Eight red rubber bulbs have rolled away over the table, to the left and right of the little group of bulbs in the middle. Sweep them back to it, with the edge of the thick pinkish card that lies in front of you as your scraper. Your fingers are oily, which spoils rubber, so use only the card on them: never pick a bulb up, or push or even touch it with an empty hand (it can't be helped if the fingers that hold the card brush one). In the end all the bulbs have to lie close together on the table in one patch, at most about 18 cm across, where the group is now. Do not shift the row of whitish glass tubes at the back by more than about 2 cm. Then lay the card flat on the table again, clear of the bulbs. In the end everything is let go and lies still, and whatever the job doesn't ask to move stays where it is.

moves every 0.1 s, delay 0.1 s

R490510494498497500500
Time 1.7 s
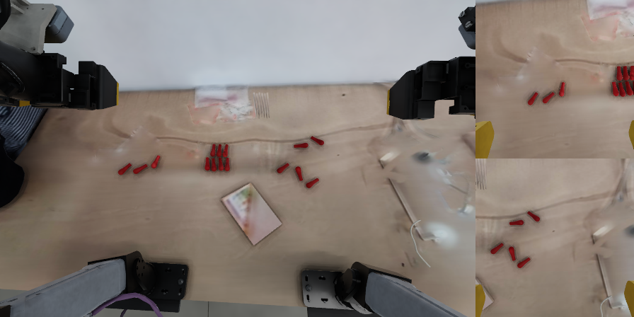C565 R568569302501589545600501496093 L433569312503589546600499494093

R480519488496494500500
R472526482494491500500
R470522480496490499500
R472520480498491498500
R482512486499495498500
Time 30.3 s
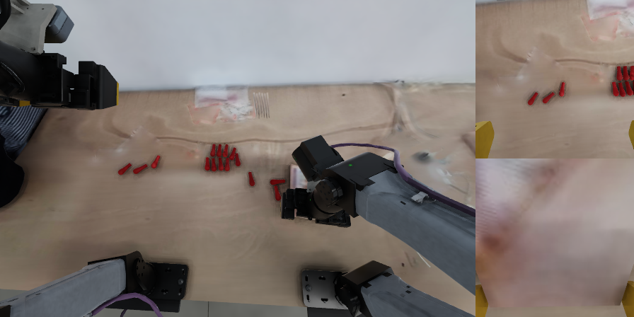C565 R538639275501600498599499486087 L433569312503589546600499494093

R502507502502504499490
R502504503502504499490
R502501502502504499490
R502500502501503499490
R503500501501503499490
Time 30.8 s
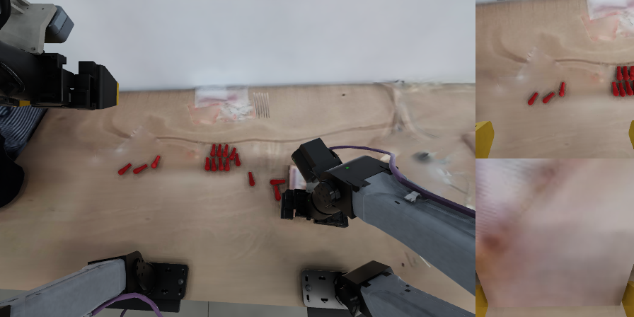C565 R537641275501600499599499486087 L433569312503589546600499494093

R503500501501503499490
R503499501501503499490
R502499500
hold
hold
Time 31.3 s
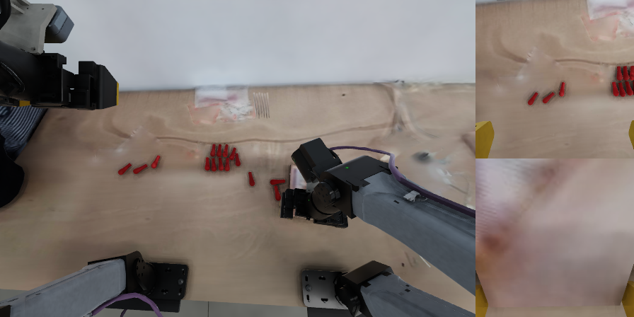C565 R537641275501600499599499483087 L433569312503589546600499494093

hold
hold
hold
hold
hold
hold
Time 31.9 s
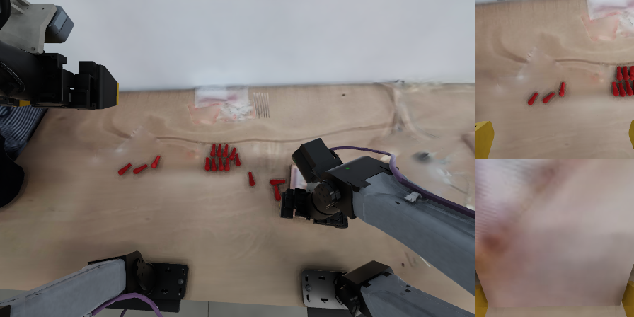C565 R537641275501600499598499483087 L433569312503589546600499494093

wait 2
R500500499500492499490
R499500498500485499490
R497500498500478499490
R495500497500474499490
R494500497500471499490
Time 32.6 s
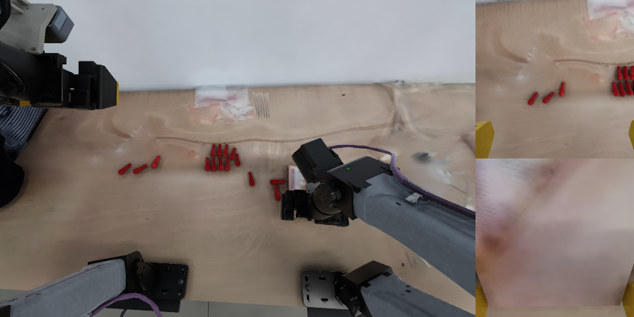C565 R537641275501600499600499492087 L433569312503589546600499494093

R493500496500470500490
R494500496500470500490
R493500496500470500490
R493500496500470500490
R492500496500470500490
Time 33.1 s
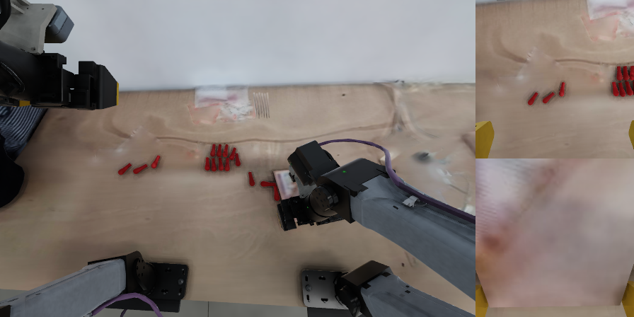C565 R536641274501600500597499522087 L433569312503589546600499494093

R500487500500478500490
R508473503500485500490
R494469500500491500490
R477470496500495500490
R468479490498496500490
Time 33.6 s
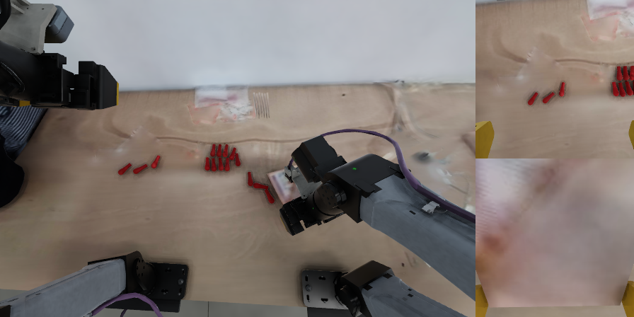C565 R535635275501600502591498540087 L433569312503589546600499494093

R463488485497501500490
R462493485497505500490
R456496485497506500490
R467496491498507500490
R465496492498508500490
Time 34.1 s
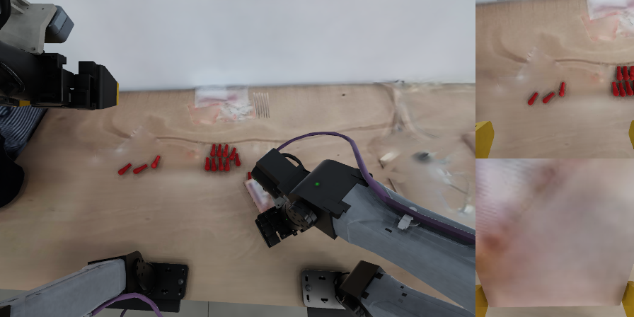C565 R521632269501600501589498545087 L433569312503589546600499494093

R461496492499508501490
R452496489499506501490
R462497492500505501490
R461497493500506501490
R457497492500506502490
